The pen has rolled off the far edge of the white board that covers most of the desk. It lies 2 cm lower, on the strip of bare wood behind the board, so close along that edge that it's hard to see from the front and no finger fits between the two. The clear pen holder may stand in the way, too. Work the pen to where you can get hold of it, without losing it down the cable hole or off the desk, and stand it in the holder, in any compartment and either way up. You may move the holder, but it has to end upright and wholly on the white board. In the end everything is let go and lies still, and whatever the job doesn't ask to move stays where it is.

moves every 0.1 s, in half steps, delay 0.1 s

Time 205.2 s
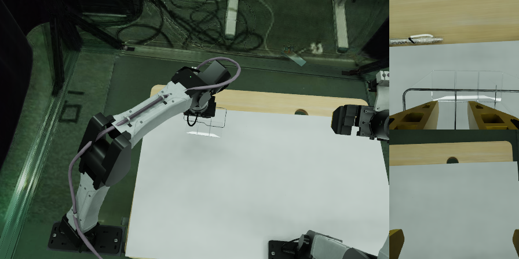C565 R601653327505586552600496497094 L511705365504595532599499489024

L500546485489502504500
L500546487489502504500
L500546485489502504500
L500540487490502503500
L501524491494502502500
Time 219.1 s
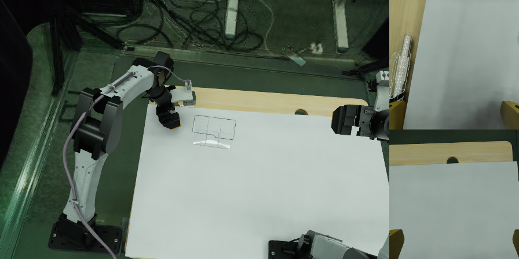C565 R601653327505586552600496497094 L497730368540591487512481403083

L496502522500500500511
L497500530500500500508
L496502535502498499505
L493504538
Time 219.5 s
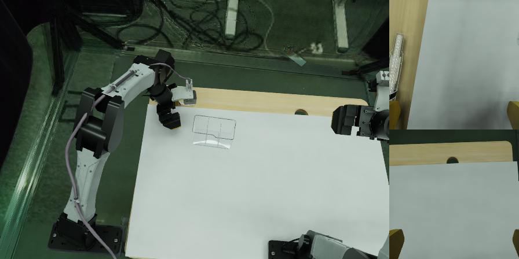C565 R601653327505586552600496497094 L497730370540591486511480403093

L491504538
L491502538
L491502538
L491502538
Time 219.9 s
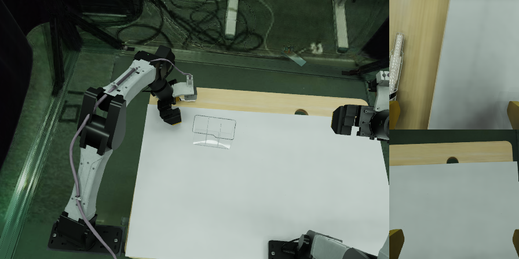C565 R601653327505586552600496497094 L498730374540591486511480403093

L491502530
L492500521
L493490517503498497500
L493482519505498496500
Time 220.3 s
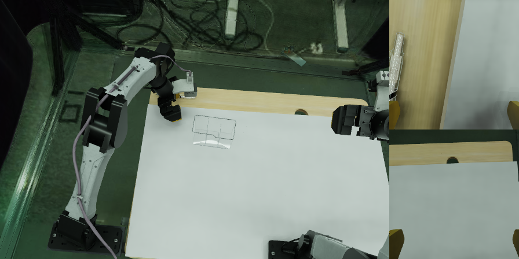C565 R601653327505586552600496497094 L498730376540591486511480403093

L495466523509496495500
L496450526513496494500
L488444535519500488489
L481438546524504484489
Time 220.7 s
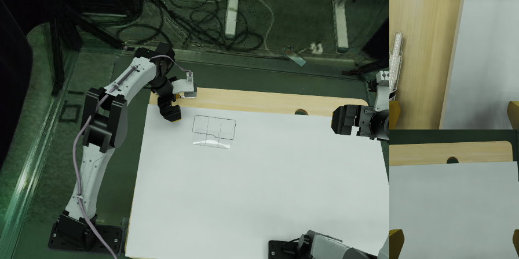C565 R601653327505586552600496497094 L497730376539591486511480403089

L467440554530510476472
L462442558533518471478
L460442559535522466468
L456448560537526465478
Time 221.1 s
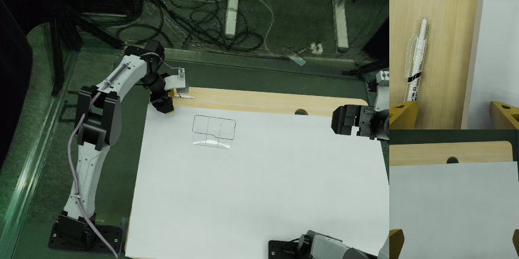C565 R601653327505586552600496497094 L491729383545589492506488401056

L468452550532524469478
L478458538526522471488
L501460529522518476494
L514460523519512479500
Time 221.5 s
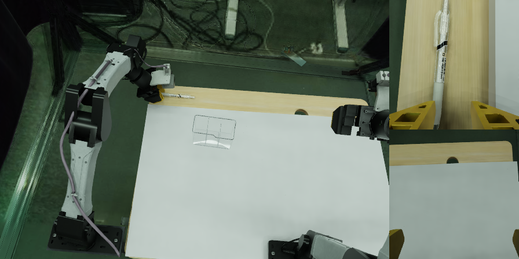C565 R601653327505586552600496497094 L483729388554584496495499400029

L517454522515508483500
L515452520514504485500
L512454519512502486500
L512454519510502486500
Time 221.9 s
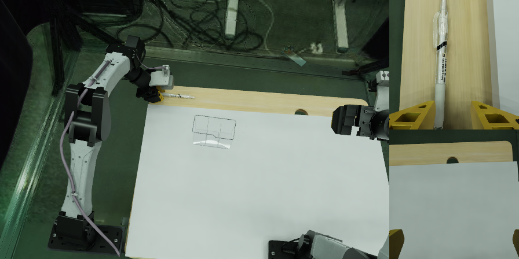C565 R601653327505586552600496497094 L484728388556583497492501400029

L510456518509500489500
L505462515508500491500
L500476508505500496500
L500480506
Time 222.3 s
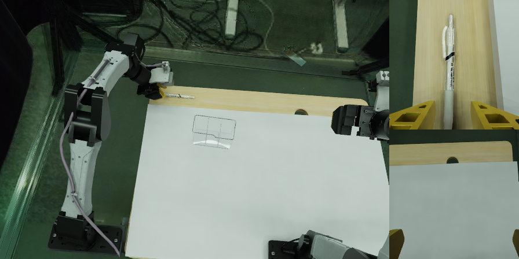C565 R601653327505586552600496497094 L485725390560580499492504400029

L499484504
L501486502
L499486503
L499486503
L501488502
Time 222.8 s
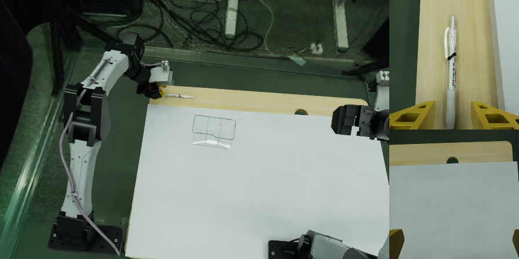C565 R601653327505586552600496497094 L485724390560580499492505400029

L499490503
L500496500
hold
hold
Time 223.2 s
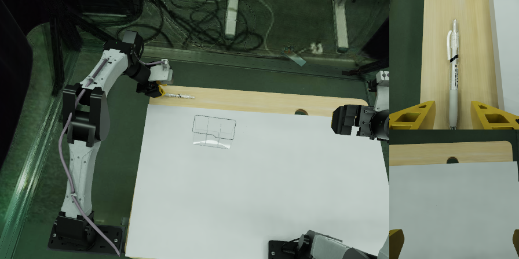C565 R601653327505586552600496497094 L485723390560580500492506401029

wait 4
L499504498
hold
L496510501496496501500
L494514502494492500500
L489526506487484500500
L484536509484478501500
L483548507484480501500
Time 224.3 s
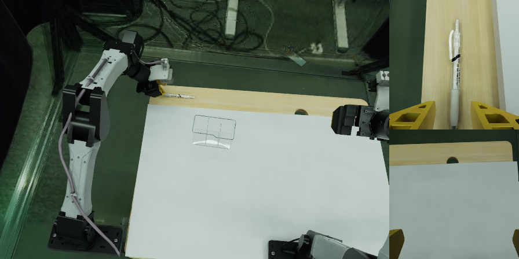C565 R601653327505586552600496497094 L484723392560580502496505400029

L486558502484484501500
L491566497485490500500
L494576489484494501500
L493578483482496502500
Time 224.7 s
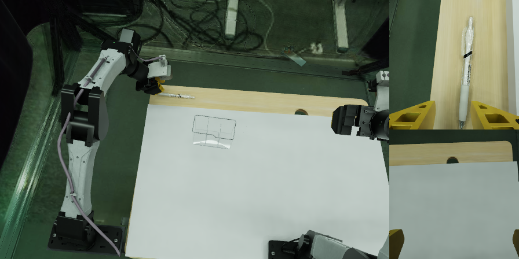C565 R601653327505586552600496497094 L484722395560580506501506400029

L494580481482496502500
L492574482482496502500
L494570481482496502500
L494568481482496504500
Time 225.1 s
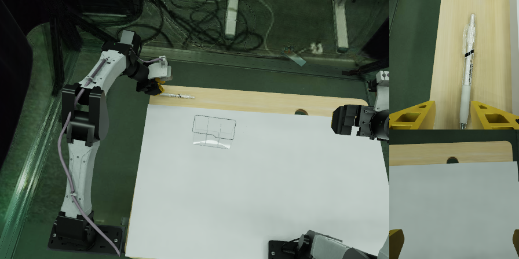C565 R601653327505586552600496497094 L484724395560580505501506400029

L494568481482496504500
L492568482482498504500
L494566481484498501500
L493558483486498502500
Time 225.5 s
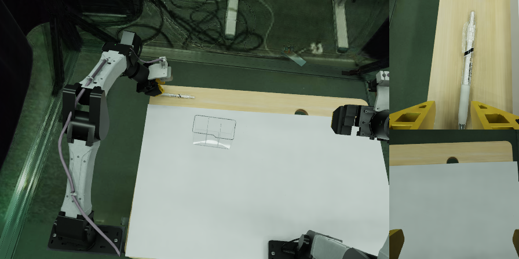C565 R601653327505586552600496497094 L483728394560580503502502400029

L494534489492498500500
L498510501
L501500502
hold
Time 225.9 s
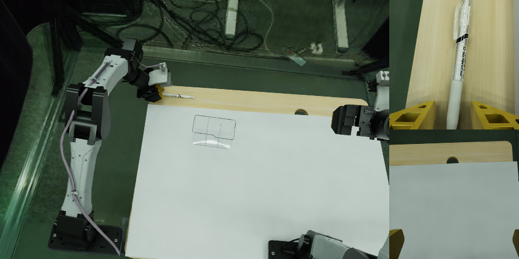C565 R601653327505586552600496497094 L483732392559581500503498400029

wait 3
L500500500500500500495
L500500500500500500495
L500500500500500500490
L500500500500500500490
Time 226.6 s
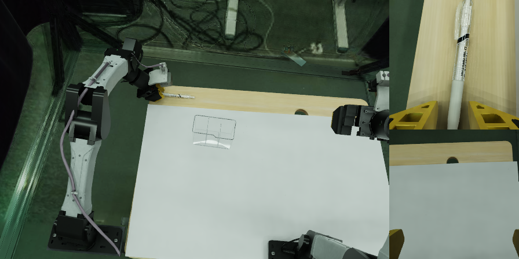C565 R601653327505586552600496497094 L483733392559580501503499400021

L499500498500500500490
L499500498500500500492
L499500498498500501493
L501500496498500501495
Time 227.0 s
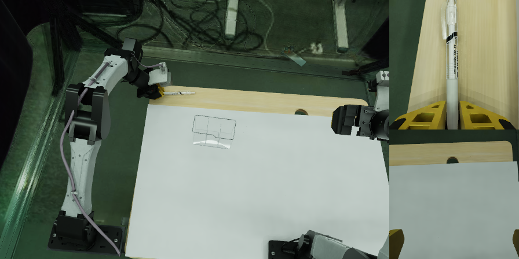C565 R601653327505586552600496497094 L483733393560580501503499400010

L501498497498500501495
L501498497498500501495
L500492500500500500505
L501488502
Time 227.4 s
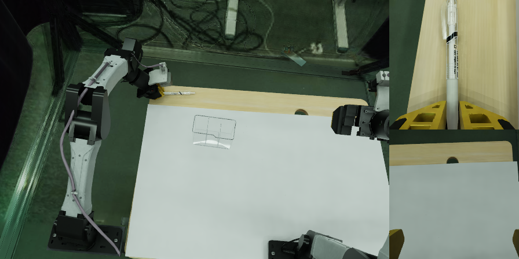C565 R601653327505586552600496497094 L483733393560580501503499400010

L502472508506500500500
L502454512510500499500
L502428512514500498500
L501402510516500499500
L498370501518502498500
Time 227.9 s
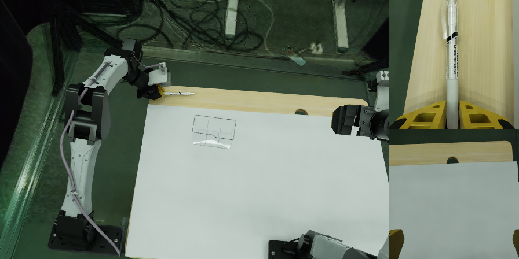C565 R601653327505586552600496497094 L482731391560580500503497400010

L497344497521502500500
L506336492525506505500
L515340487524510511500
L530350488529518520500
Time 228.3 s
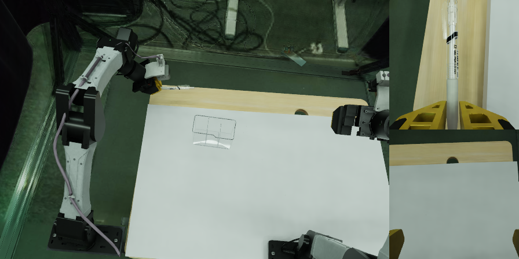C565 R601653327505586552600496497094 L481714387557582500503497400010

L548350491537526524500
L556348478542534527500
L552354467544536528500
L541364451546540532500
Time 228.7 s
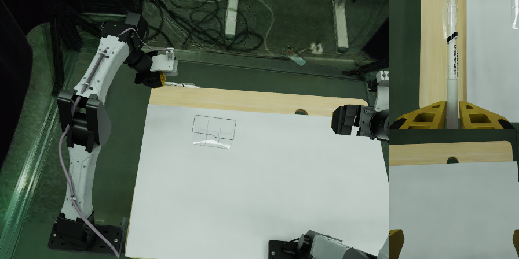C565 R601653327505586552600496497094 L488699381545589498489504401010

L534362443548542533500
L534364441554544539500
L533368446559542542500
L532378454566538549500
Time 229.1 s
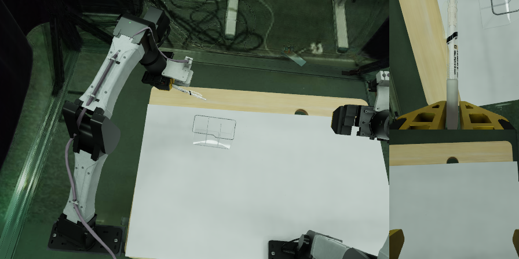C565 R601653327505586552600496497094 L495686369527596505465514407010

L528384464569534554500
L525392471572532557500
L522394476573530559500
L524396476573532559500
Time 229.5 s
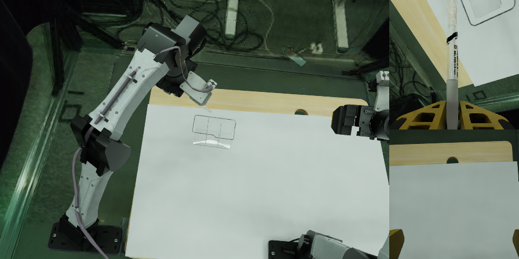C565 R601653327505586552600496497094 L503679360503596528441524423010

L528396476573532559500
L538396473569536554500
L545396471568540550500
L549408470560538544500
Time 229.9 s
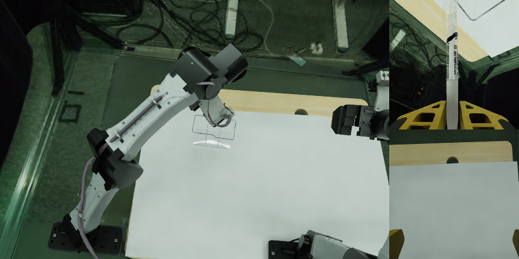C565 R601653327505586552600496497094 L511673354486583554419522445010

L551422467554538539500
L536442468546530532500
L521458468541524529500
L503456470536516520500
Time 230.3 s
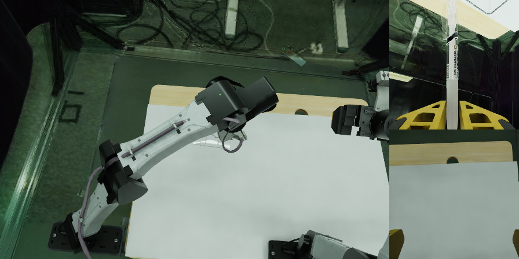C565 R601653327505586552600496497094 L521673348484568571407514466010

L495452472534512514500
L491448478530508507500
L491448484525506505500
L491446490519504500500
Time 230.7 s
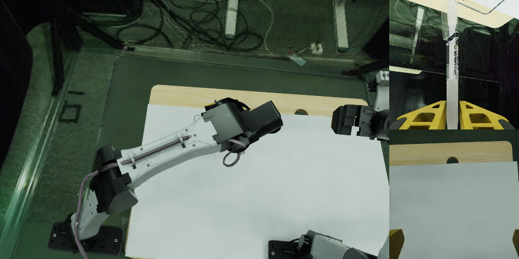C565 R601653327505586552600496497094 L521675345483560578404509472010

L492444494516502497500
L494444494515502495500
L494444494515502493500
L496444493515502493500
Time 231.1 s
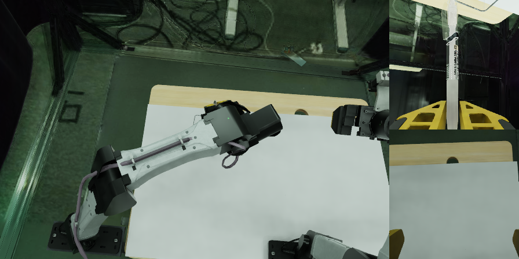C565 R601653327505586552600496497094 L520674345482558579404509472010

L496452495511502494500
L497470499507500496500
L501490502
L503496501
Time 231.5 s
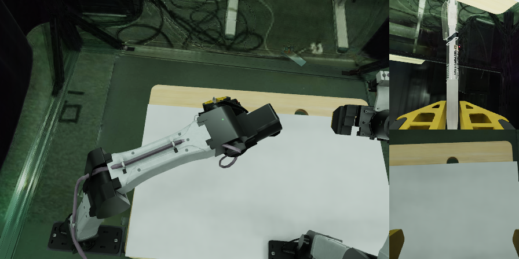C565 R601653327505586552600496497094 L520668344484555582404512474010

hold
hold
hold
hold
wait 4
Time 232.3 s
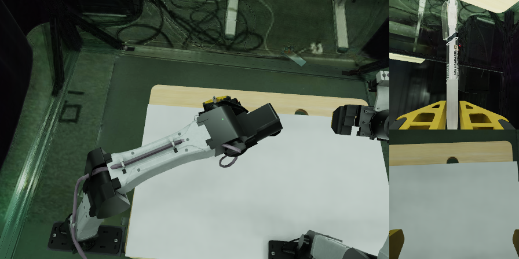C565 R601653327505586552600496497094 L520668345484554582404513474010

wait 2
L502510499
L503516501499500503500
L503534501495500506500
L503554501494500508500
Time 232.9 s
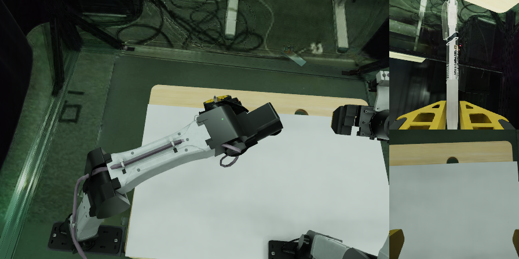C565 R601653327505586552600496497094 L520668345485554583405514474010

L503574503491500511500
L499590504488500516500
L502602506486500517500
L502616506485500519500
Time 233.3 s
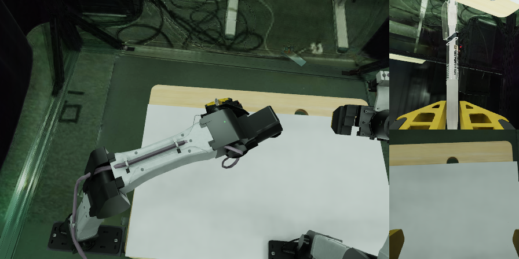C565 R601653327505586552600496497094 L522673345485555582405514474010

L500632508484500522500
L500642508484500522500
L496636508484500522500
L493628504484500522500
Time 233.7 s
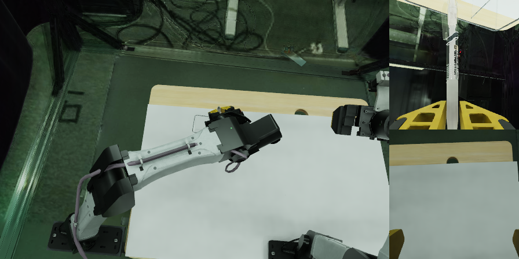C565 R601653327505586552600496497094 L524687346484557581404510474010

L489610506485500519500
L487598504487500519500
L484582503488500516500
L482574504490498516500
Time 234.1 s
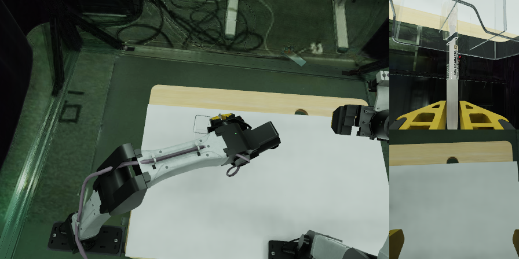C565 R601653327505586552600496497094 L525695346483558579404507475010

L480564504490498516500
L480560504490498516500
L480556504490498514500
L480556504492498513500
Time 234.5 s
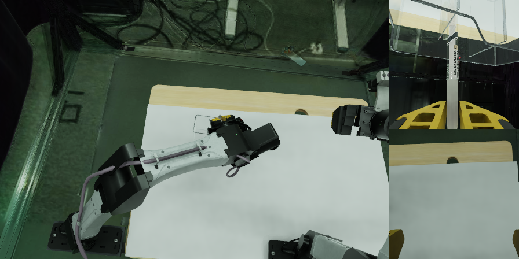C565 R601653327505586552600496497094 L525697346483559579403506475010

L480556504492498513500
L480554504492498513500
L482544504492498513500
L489526504494498508500
L494510502
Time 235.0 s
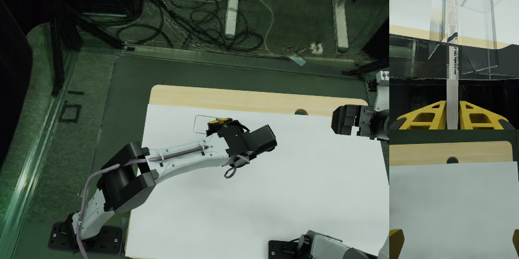C565 R601653327505586552600496497094 L523703346479560577404500473010

hold
hold
hold
L500500500500500500523
L500500500500500500523
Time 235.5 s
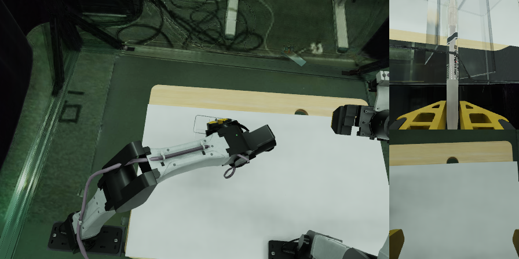C565 R601653327505586552600496497094 L523703346479560577404500473018

L500500500500500500514
hold
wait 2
L502492493
L504484486
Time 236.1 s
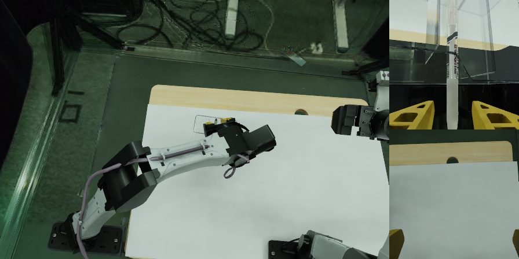C565 R601653327505586552600496497094 L522704346478561576404498473032

L513462469501500497507
L527438454504500492507
L541414439506500486525
L549406428509500482522
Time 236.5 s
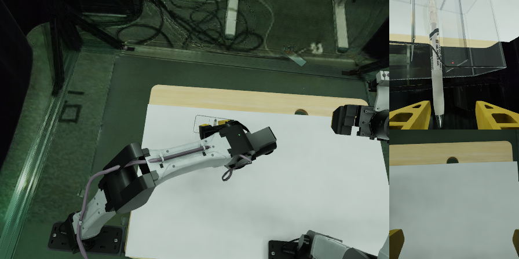C565 R601653327505586552600496497094 L520699342474562574404491473044

L542422441509500482521
L534440456509498482511
L524464476508498485506
L519478488508498487500
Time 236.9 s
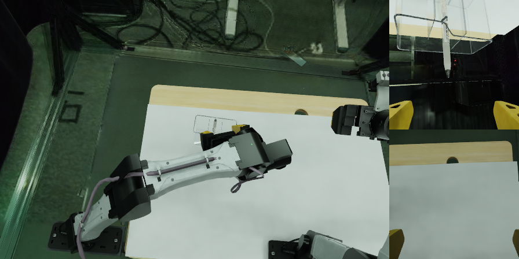C565 R601653327505586552600496497094 L525688332476562575404495474070

L517484493507498489500
L515486493508500491500
L515484493506500492500
L515484493506502494500
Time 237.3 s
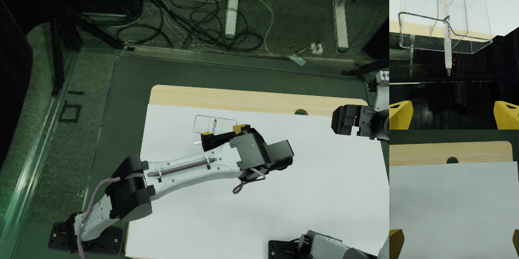C565 R601653327505586552600496497094 L525688332476562575404496473070

L513484496506500494500
L508490498
L502494499
hold
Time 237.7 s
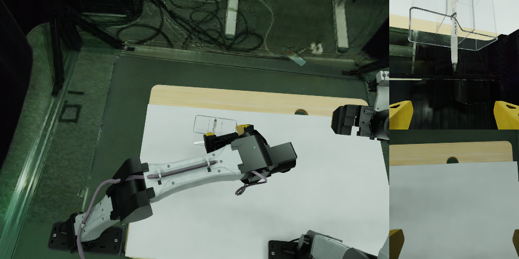C565 R601653327505586552600496497094 L527686332478560577404500473070

hold
hold
hold
hold
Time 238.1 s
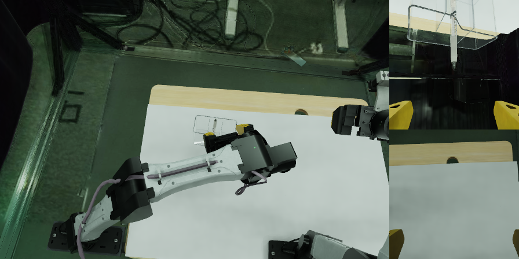C565 R601653327505586552600496497094 L527686332478560577404500473070

hold
hold
hold
hold
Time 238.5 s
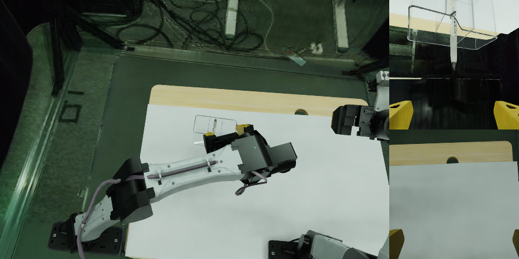C565 R601653327505586552600496497094 L527686332478560577404500473070

hold
hold
hold
hold
